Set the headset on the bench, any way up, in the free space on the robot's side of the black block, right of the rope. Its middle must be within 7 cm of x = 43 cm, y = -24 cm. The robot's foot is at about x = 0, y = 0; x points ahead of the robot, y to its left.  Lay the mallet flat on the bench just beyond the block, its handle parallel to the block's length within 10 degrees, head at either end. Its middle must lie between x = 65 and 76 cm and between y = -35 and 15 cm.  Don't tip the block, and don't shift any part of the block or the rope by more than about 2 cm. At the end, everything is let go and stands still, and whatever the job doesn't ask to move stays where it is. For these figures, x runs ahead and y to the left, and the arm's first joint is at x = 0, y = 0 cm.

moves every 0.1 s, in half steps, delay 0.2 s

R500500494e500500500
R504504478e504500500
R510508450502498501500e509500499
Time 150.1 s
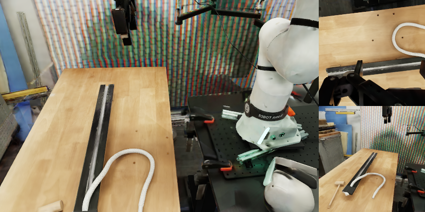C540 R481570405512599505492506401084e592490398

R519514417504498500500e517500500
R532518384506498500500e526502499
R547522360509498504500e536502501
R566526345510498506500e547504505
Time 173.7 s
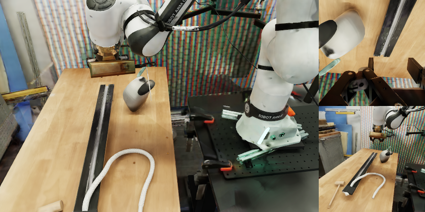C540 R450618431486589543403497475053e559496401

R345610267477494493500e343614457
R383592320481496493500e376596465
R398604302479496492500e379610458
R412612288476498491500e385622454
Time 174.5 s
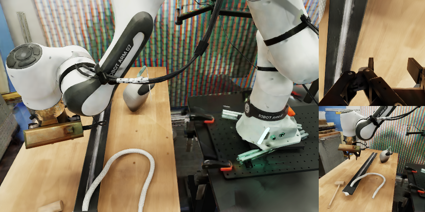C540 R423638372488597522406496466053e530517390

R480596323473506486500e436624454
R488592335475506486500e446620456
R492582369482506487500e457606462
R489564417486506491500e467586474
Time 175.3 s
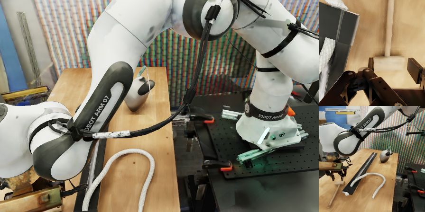C540 R422657325499600500407499465053e517539378

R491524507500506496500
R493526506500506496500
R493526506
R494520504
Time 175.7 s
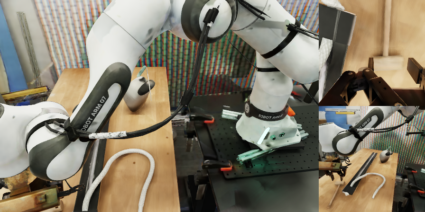C540 R421657325499600500406500466053e517541378

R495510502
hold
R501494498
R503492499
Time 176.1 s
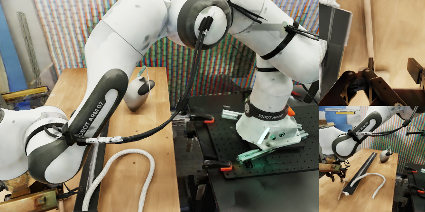C540 R420661326501600500406501467053e516544378

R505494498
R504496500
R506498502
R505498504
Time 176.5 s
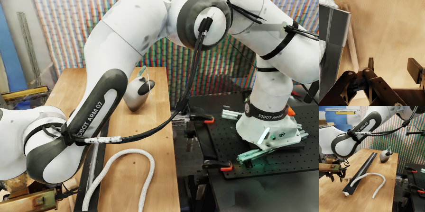C540 R420661325501600500406501467053e515545378

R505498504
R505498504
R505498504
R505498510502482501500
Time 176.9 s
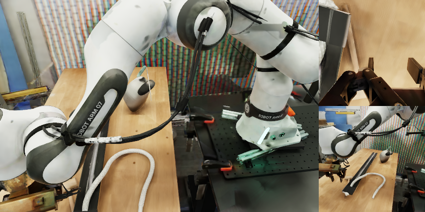C540 R420660325501600499405501468053e515545378

R504498519502466501500
R503498525502452501500
R502498533501444503500
R502498535501440503500
R502500533501438503500
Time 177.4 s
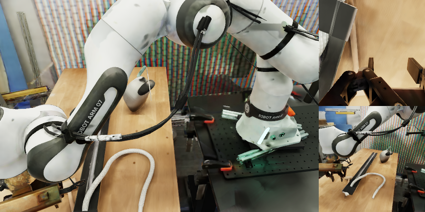C540 R420661327501600499410501456053e515544379

R501500530501438503500
R500500528500438504500
R500500528500436504500
R497500529500436504500
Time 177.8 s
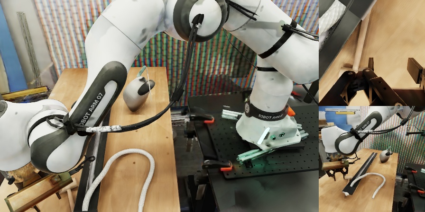C540 R420661331502600499426501433053e515543383

R497500529500436504500
R497500529500438504500
R497500529500438504500
R497500529500438504500
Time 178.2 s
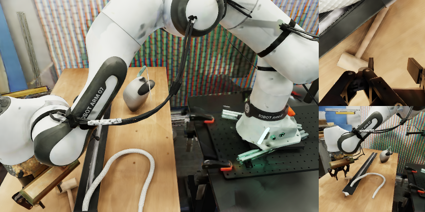C540 R421661335503600499448501415053e514543387

R496500528500438504500
R496500528500438506500
R496500528500436506500
R496502528500436504500
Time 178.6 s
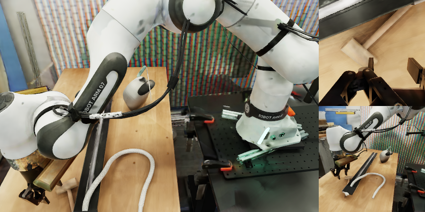C540 R421661339503600499473500404053e514542390

R496502528500438506500
R496502528500438506500
R494502528500440506500
R494502526500444506500
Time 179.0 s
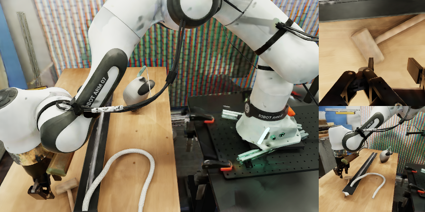C540 R421661343503600500502500400053e514542394

R492502521500454506500
R493502519500454506500
R493502519500454506500
R491504518500456504500
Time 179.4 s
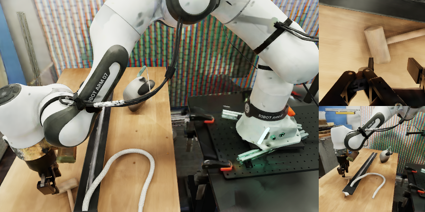C540 R421661346503600500525499403053e514542398

R491504514500468504500
R490504509502480505500
R492504505502486505500
R493506502500490504500
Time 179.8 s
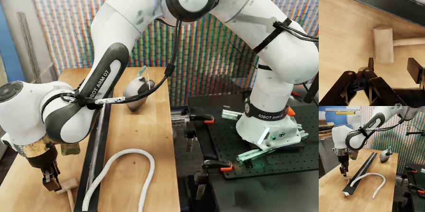C540 R421661348502600500540499409053e514541399

R492506503500490504500
R492504503500492504500
R492504503500494504500
R493504502
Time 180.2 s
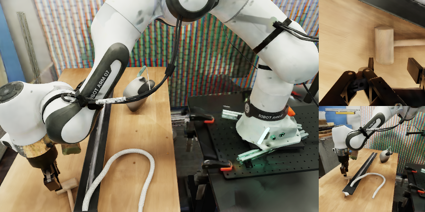C540 R421661348502600500543499410053e514541399

R494504500
R496504499
R497502497
hold
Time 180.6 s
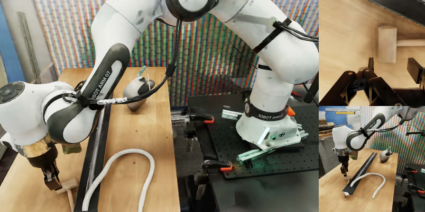C540 R420661349501600501545500411053e514541400

hold
hold
R498524499500500500508
R496548499500498500508
R496564499500498500506
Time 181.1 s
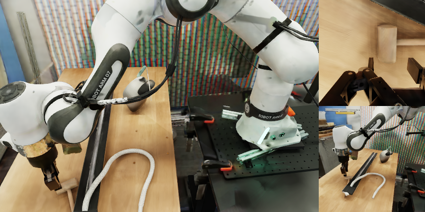C540 R420661349500600500545500411054e514542400

R494572500
R489562500
R485550501
R481530499
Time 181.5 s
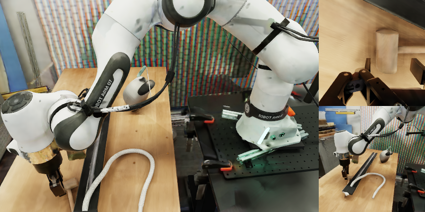C540 R422669348501600499546499411061e512546400

R480518501
R482508502504502501493
R482504502504502501493
R484502502504500501495
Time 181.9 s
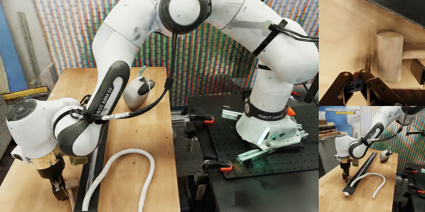C540 R422675348501600499546498411060e511549400

R484502502
R487502501
R487502501
R491502501
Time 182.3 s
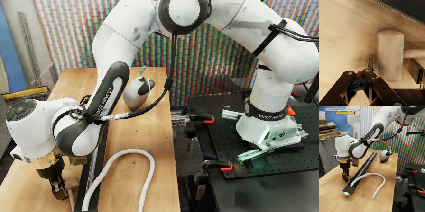C540 R421675348501600498546498411053e511550400

R495502502
hold
hold
R503500503501502498460
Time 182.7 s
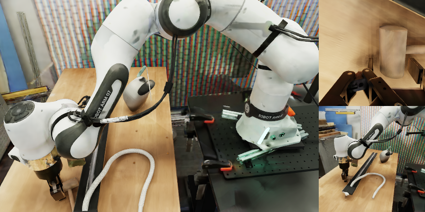C540 R420675348500600500546500411054e511551398

R504498501501502498460
R504498500500500500460
R503498499500500500460
R503498499500500500466
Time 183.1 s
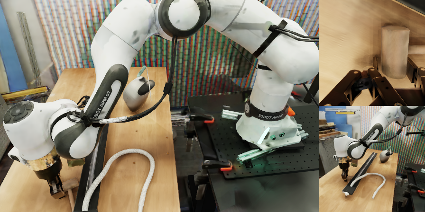C540 R419675349500600500546500411038e511551398

R503498499500500500466
R503498499500500500466
R503498499
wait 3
R497496501500504500490
R493492502500508500490
R487490501500518500490
R480490503500526500490
R474484507500536500490
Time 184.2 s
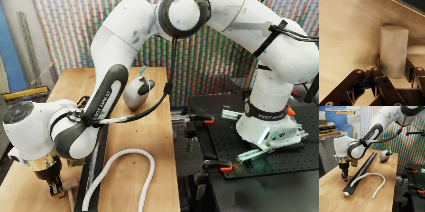C540 R419675348500600500546500411034e511551398

R471480508500542500490
R472466513500546500490
R475454516501546498490
R480440518501542498490
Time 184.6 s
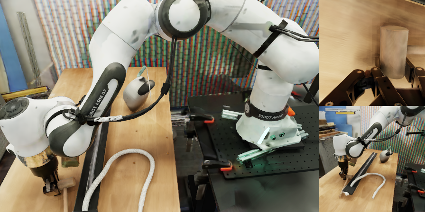C540 R416673349500600500531500405034e511551397

R486428520503540499490
R494442517503528499490
R499462513503518499490
R505482508503510499490
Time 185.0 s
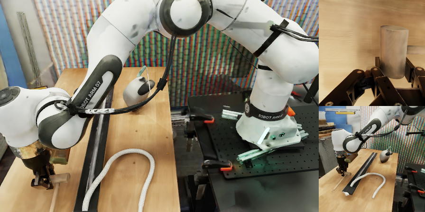C540 R413667351500600499514499401034e511549397

R508496507501508498490
R509500505501506498490
R509500505501506498490
R507500503
